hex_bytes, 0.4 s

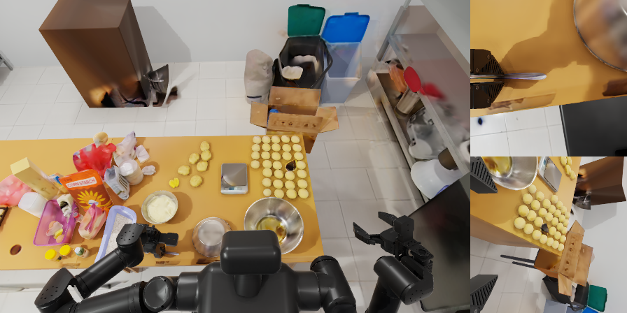R 473 1004 380, -30 57 76, 93 0 37, 108. L -360 1269 322, 0 100 0, -13 0 -99, 9. Camera 1290, -1 83 55, 100 2 0

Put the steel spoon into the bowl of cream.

8008008008008008000007F7803846800800800CB3
